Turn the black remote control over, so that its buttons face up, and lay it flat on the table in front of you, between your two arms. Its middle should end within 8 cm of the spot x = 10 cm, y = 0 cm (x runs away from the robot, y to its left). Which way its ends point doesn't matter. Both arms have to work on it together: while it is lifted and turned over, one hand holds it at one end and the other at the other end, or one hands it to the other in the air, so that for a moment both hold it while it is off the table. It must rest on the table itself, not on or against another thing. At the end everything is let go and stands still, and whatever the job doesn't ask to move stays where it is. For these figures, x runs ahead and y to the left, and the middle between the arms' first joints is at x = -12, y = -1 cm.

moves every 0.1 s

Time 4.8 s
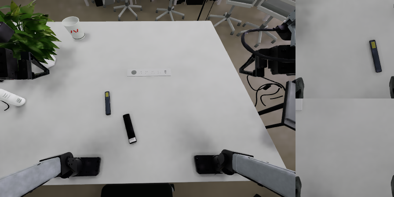C564 R588568306500589546600499502098 L412566306501587549600499501098

L508502498499499500500
L517503495497498499500
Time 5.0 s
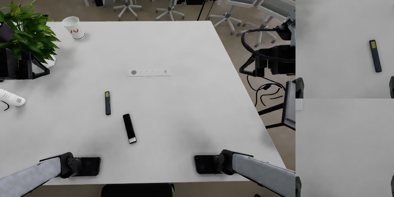C564 R588568306500589546600499502098 L413566306501587549600499500098

L538511489493496499495
L553518481490492498495
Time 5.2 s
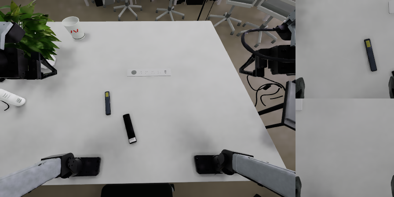C564 R588568306500589546600499502098 L421567306502588547600498498095

L563529473487489498493
L562535470486484498495
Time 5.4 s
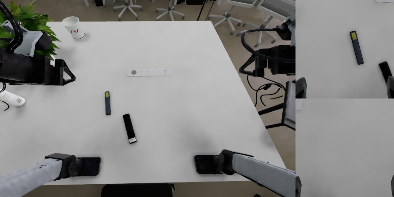C564 R588568306500589546600499502098 L434572302505591540600497496091

L556542471486480499493
L553547475487479499500
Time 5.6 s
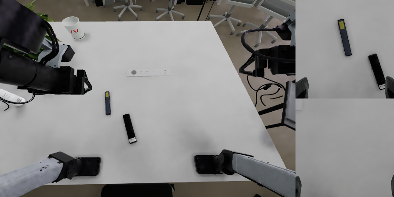C564 R588568306500589546600499502098 L446578296504594533600496499087

L550554479486478500494
L551557484487479500500
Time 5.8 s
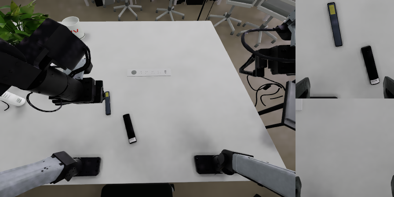C564 R588568306500589546600499502098 L455587292501597525600497505083

L549561487489480499493
L548563488489481499495
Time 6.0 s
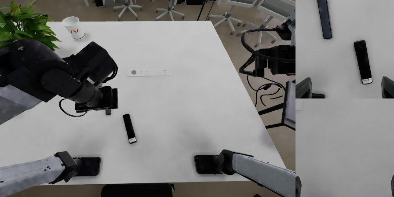C564 R588568306500589546600499502098 L463598289499598518599499512079

L543567489489482498494
L542570490488483496500
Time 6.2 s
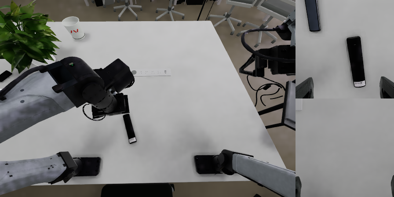C564 R588568306500589546600499502098 L470609287497599512598501518075

L532566491488484496500
L524559493488486496500
